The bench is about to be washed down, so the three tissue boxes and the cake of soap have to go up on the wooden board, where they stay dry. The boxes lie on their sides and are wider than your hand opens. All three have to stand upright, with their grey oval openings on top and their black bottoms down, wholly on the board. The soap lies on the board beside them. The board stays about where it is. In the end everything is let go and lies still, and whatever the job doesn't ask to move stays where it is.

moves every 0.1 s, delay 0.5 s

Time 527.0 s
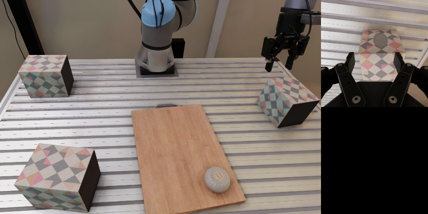C545 R603599395506597475402501479071

hold
hold
hold
R499512500
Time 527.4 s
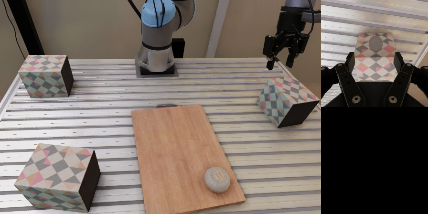C545 R605599398507597475403501477071

R499523500
R499541499
R500556499
R500555495
R501549492
R506534487500504501500
R511521482500509501500
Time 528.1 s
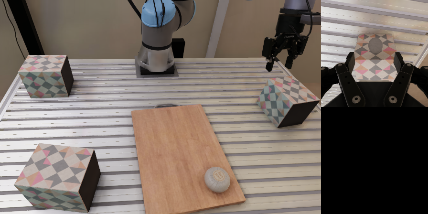C545 R605602398507597475403500477071

R520511477500520501500
R529504471500531500500
R535501463500543500500
R539500456500552500500
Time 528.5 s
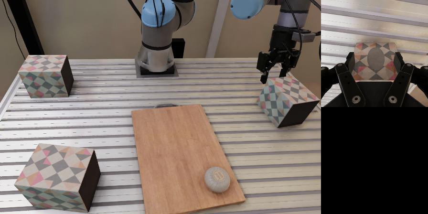C545 R605616397506597475403500477071

R537500448500558500500
R534500442500562500500
R525499436499564500500
R518499433499565500500
